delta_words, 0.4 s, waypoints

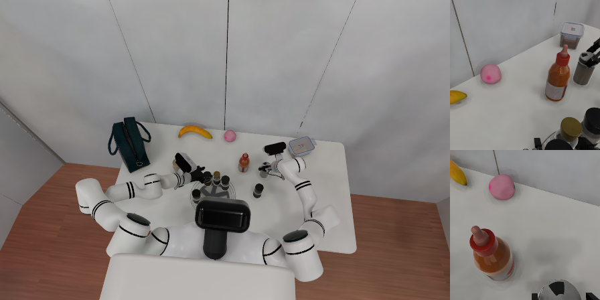R 238 1214 604, -14 89 43, 96 0 29, 64. L -62 1166 544, 57 68 47, 65 -1 -76, 52. Camera 1312, 2 87 50, 100 -2 0

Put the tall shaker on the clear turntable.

R left 3 down 6 away 3 tipaway 0 close 40 L left 62 up 25 away 22 tipnear 6 ccw 5 tipleft 8 open 12
